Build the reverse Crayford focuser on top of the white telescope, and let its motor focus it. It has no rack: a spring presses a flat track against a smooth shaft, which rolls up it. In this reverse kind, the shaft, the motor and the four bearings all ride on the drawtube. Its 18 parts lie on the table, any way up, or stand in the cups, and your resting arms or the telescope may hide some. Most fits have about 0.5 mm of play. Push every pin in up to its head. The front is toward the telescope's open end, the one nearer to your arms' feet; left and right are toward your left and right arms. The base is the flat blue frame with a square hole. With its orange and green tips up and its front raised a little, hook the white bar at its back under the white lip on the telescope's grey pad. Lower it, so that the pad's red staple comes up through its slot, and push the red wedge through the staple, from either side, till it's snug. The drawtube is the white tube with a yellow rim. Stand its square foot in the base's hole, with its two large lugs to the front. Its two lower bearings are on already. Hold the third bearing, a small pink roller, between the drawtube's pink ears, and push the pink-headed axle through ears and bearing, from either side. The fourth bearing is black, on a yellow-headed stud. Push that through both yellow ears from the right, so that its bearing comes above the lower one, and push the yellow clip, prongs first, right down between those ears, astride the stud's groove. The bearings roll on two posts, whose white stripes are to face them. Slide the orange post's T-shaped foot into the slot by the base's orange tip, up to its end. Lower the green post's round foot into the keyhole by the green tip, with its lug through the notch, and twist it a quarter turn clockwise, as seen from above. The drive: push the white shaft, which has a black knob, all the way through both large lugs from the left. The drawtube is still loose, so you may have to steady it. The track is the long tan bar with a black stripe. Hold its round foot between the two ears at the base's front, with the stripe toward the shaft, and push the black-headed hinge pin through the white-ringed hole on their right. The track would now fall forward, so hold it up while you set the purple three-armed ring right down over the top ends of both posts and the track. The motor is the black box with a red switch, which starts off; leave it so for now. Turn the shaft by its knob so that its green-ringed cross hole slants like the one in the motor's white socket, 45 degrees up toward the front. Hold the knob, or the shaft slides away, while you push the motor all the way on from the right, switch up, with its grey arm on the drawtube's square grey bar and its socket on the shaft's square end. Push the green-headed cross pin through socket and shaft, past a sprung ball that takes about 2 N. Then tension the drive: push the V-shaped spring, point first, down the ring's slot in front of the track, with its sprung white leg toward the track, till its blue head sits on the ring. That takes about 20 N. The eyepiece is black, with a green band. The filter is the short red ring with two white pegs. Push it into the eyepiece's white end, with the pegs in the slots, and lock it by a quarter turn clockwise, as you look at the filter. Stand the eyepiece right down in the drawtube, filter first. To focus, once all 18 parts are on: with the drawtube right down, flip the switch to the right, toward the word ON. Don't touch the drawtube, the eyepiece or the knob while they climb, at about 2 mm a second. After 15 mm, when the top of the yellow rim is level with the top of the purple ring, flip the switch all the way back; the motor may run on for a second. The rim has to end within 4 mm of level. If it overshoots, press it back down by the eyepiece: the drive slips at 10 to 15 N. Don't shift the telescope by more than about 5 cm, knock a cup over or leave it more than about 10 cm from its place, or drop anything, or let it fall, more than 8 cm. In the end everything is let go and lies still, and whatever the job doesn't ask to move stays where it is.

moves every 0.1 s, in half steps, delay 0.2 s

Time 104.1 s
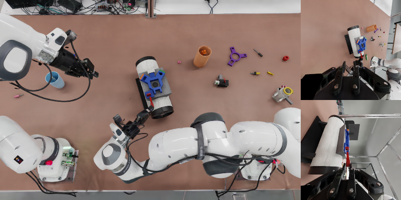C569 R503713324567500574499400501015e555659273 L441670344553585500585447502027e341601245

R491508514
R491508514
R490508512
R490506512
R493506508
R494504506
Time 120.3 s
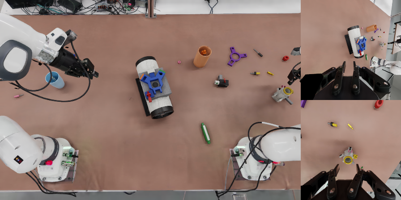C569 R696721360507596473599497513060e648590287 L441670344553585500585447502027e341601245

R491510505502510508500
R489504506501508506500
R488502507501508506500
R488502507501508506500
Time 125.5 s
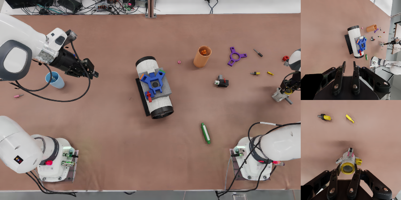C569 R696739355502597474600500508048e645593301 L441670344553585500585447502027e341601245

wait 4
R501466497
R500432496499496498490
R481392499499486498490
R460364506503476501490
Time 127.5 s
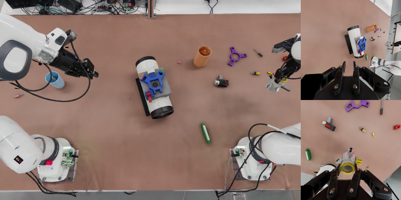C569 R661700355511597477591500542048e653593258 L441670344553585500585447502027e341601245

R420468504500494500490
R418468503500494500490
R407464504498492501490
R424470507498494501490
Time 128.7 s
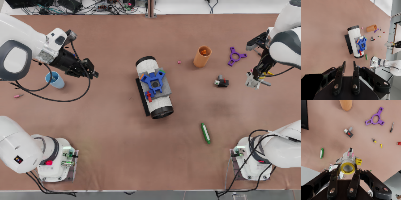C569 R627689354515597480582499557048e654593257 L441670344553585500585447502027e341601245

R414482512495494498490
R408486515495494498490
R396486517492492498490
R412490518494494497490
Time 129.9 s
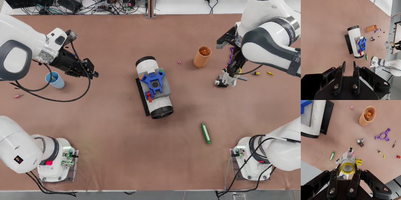C569 R595680355517597485573498569048e647590266 L441670344553585500585447502027e341601245

R400500513492494498490
R396502513492492498490
R384502512492492498490
R401504510492494498490
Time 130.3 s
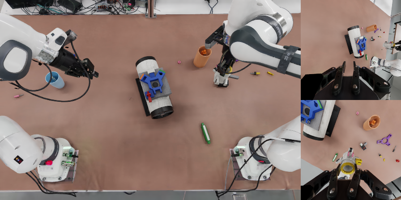C569 R583678355518597486569498573048e642589272 L441670344553585500585447502027e341601245

R396508510492494498490
R392508510492492498490
R382508509492490498490
R399510506492492498490
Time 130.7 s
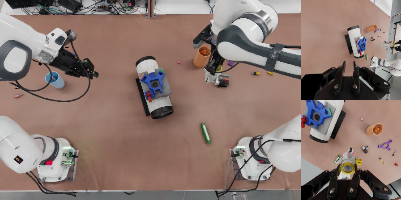C569 R573677356519597487565497576048e637589276 L441670344553585500585447502027e341601245

R395514507492492498490
R390516507490492498490
R378516506490490498490
R396516506490494498490
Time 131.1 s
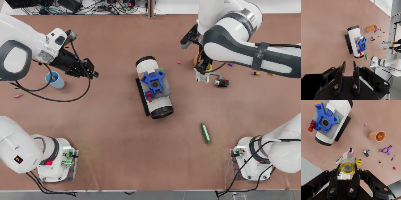C569 R560675356520597489560497580048e630589282 L441670344553585500585447502027e341601245

R392520506490492498490
R389522505490490498490
R379524503490488498490
R396524501492490498490
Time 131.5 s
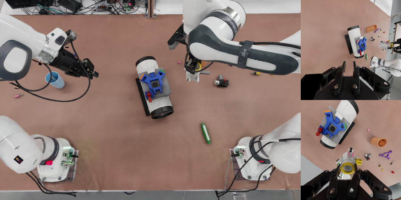C569 R549675356521597489556497583048e624590286 L441670344553585500585447502027e341601245

R393530503492488498490
R389534505492488498490
R381536507492484498490
R402534507492488498490
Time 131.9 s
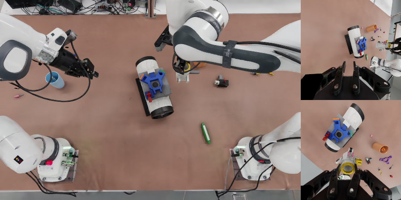C569 R536675356522597491550497587048e616593292 L441670344553585500585447502027e341601245

R400544508493482495490
R403550509493480495490
R404552511495476496490
R409552512495478496490
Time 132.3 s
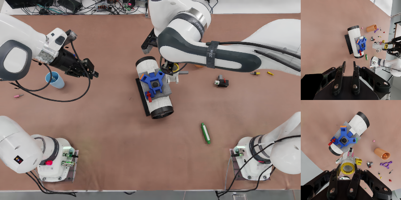C569 R525676356522597491545498589048e609596296 L441670344553585500585447502027e341601245

R424556511495478496490
R440558512495478496490
R454558511495480496490
R462554509495482496490
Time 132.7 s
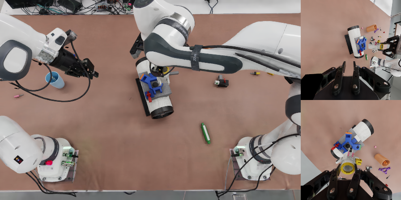C569 R515680356523597493537498593048e602600300 L441670344553585500585447502027e341601245

R464552508496484497490
R464550508496486497490
R464550508496486497490
R462550509497486499490
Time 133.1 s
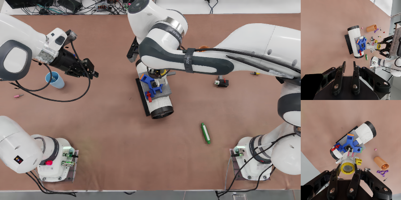C569 R513683356525597494531498595048e599602301 L441670344553585500585447502027e341601245

R462550509497486499490
R465546507496490500490
R470542507496492500490
R472538508497494499490
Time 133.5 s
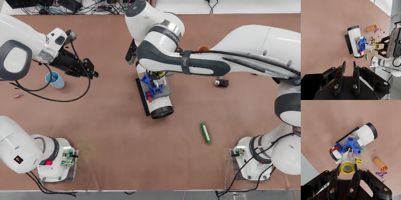C569 R511685356525597495526498596048e597603302 L441670344553585500585447502027e341601245

R474536507497494499490
R474536507497494499490
R474538507497494499490
R476536506
R483530507
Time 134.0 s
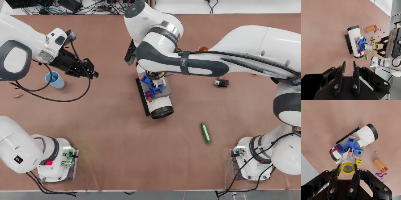C569 R510687356525597495525498597048e596604303 L441670344553585500585447502027e341601245

R491520505
R497506504
R503496501
R506490499
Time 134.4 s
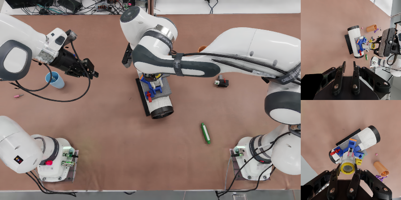C569 R507692357526596495523499597048e593606304 L441670344553585500585447502027e341601245

R508490498
R512494496
R511496494
R511496494
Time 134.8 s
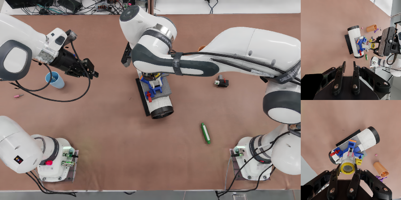C569 R506691358525597495523499597048e593607305 L441670344553585500585447502027e341601245

R510496493
R510498493
R509500495
R507502496
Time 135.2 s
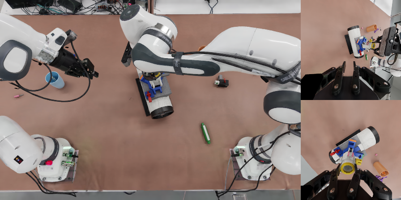C569 R507690358525597495523499597048e593606305 L441670344553585500585447502027e341601245

R504504498
hold
hold
R496502502
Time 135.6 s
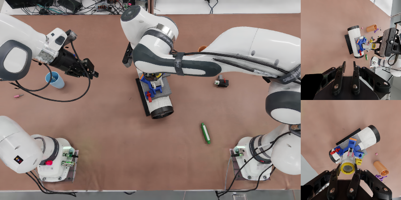C569 R508690357526596494523499597048e594606304 L441670344553585500585447502027e341601245

R496500502
R496500502
R496500502
hold
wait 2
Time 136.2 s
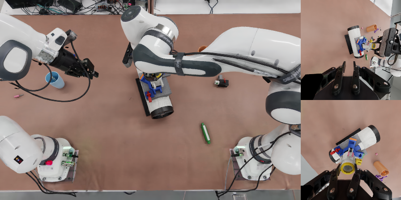C569 R508690357526596495523499597048e594606304 L441670344553585500585447502027e341601245

hold
R498508501
R496514502
R498518501
R498518501
R498518501
R496516502
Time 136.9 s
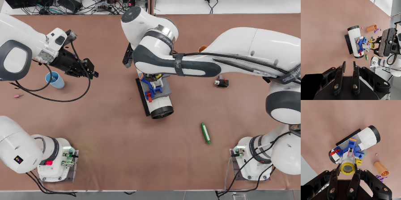C569 R508691357525597495523499597048e594606304 L441670344553585500585447502027e341601245

R496518502
R496522502
R496522502
R496524502
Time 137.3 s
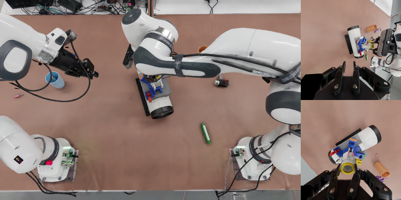C569 R508693357525597495523499597048e594606304 L441670344553585500585447502027e341601245

R496524502
R496524502
R496520502
R496516502
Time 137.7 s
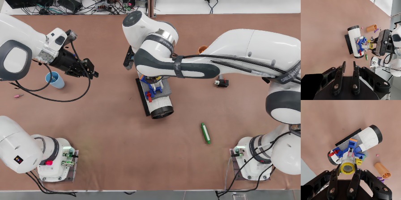C569 R508696357525597495523499597048e594606304 L441670344553585500585447502027e341601245

R496512502
R495510503
R495510503
R495508503
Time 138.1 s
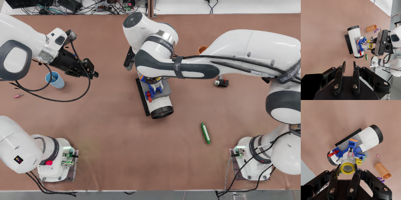C569 R508697357525597495523499597048e594606304 L441670344553585500585447502027e341601245

R495506503
R495506503
R495506503
R495506503
R495506503
R496504502
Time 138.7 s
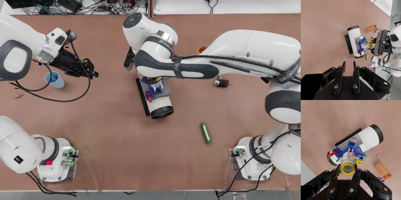C569 R508697357525597494523499597048e594606305 L441670344553585500585447502027e341601245

R496504502
R496504502
R496504502
R496504502
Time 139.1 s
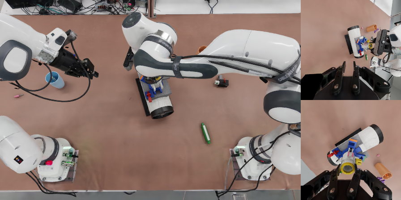C569 R508697357526596494524500597048e593607305 L441670344553585500585447502027e341601244

R496504502
R498502501500500500514 L471490502496486502500
R498500501500500500514 L444482505490472503500
R498500501500500500514 L443482503491472505500
R498500501500500500511 L425478499491468505500
R500492500 L415478493491464505500
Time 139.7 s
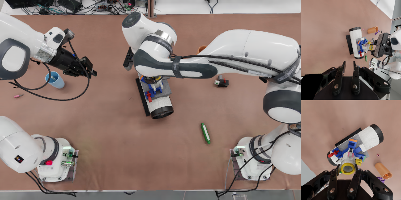C569 R508698357526596494524500597056e593607305 L438669346552585501585448509027e342601243

R501486497 L419482489493468504500
R500476496 L412486488494468506500
R498466496 L408494488494466506500
R498462496 L408500488492466506500
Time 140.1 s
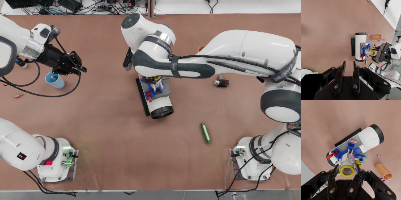C569 R507698358526596494524500597062e592608306 L426666348550587504583451528027e345604236

R499454498 L403508488491466505500
R499450498 L400514488493466504500
R497446499500502500500 L398518487492466502500
R499460498 L427514482496476502500
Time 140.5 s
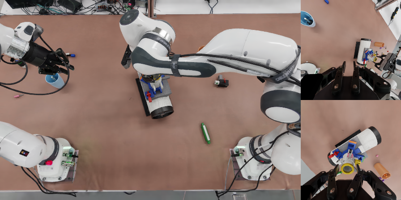C569 R505693358525597495524499597062e592608306 L412666350546589508578456544027e349606230

R498464501 L429516481495476503500
R502468504498504501500 L425520483495474503500
R501466506 L413526485493472504500
R502472504498504501500 L431522485496478502500
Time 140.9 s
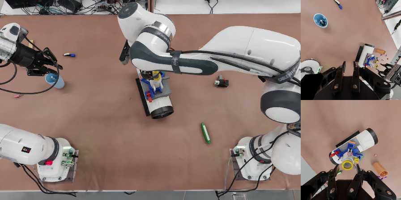C569 R504689359524597495525499597062e592608305 L402668351543590510573459555027e352608226

R505472513499506503500 L430524483496478502500
R511470524500508504500 L428526484495476503500
R515466533498510505500 L417530485493472504500
R516472525498510505500 L437524484496478502500
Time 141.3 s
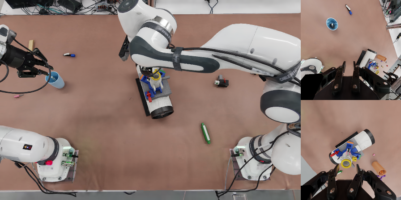C569 R504685361523597496526498596062e592608306 L390671352541591511566462565027e356608224

R528480535497510506500 L434528488495480503500
R540490545497512506500 L431534489495478503500
R549494558498512508500 L420540491493474504500
R540494545496510509500 L439534492495480503500
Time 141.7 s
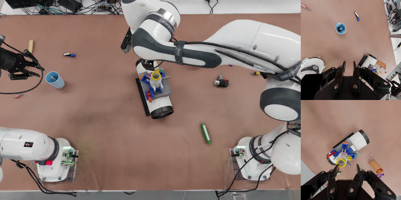C569 R507682369522598497531496595062e593608307 L378674352538592513557466575027e361608223

R543504543497508511493 L436538498493480504500
R547514541495506512493 L431544503491478505500
R555522543495504512493 L420550507491476505500
R549516528494502510500 L436544507493480504500
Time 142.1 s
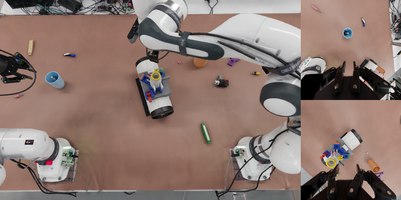C569 R512683378519598498537495593058e595608310 L369678351536592514550468581027e364608223

R553520526496502509500 L433546506493480504500
R554522528496504509500 L429548507491480505500
R558528532497504511500 L420552507491476505500
R550522521494502510500 L436542507493480504500
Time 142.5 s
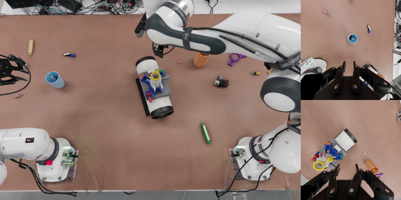C569 R517687387517598498541495591055e597608312 L358683352533593515541472587027e366604227

R551526523494502510494 L433542506493480504505
R551530523495502512494 L430544508492480506505
R553538531497504511495 L419550509490476507505
R546530518497502511500 L436540507491482505500
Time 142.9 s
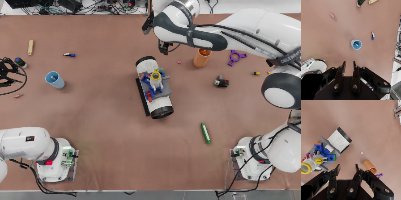C569 R524693395515599498543495590052e599607314 L348689352531594515531475592030e368601232

R546536518496502509500 L433544506491480505500
R544542519495502512500 L429548507491480505500
R545550526495504512500 L420556507489476506500
R537540519495502512500 L437546504491482505500
